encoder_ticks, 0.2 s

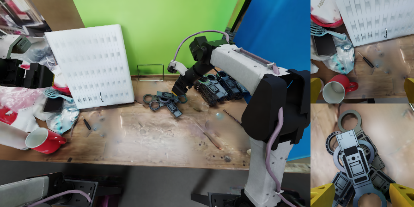R joints 18 128 113 -62 -30 -45, 435 -81 114, 3 54 -84, 92 -34 -19, 59. L joints 12 77 97 -84 5 11, 273 355 310, 46 1 -89, 0 -100 -1, 94. Camera 38 -25 587, 54 6 -84, 8 -100 -2
2248,3508,3330,1346,1707,1535,59,2188,2920,3152,1096,2109,2178,94

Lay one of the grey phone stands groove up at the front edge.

2266,3557,3392,1327,1639,1392,58,2188,2920,3152,1096,2109,2178,94
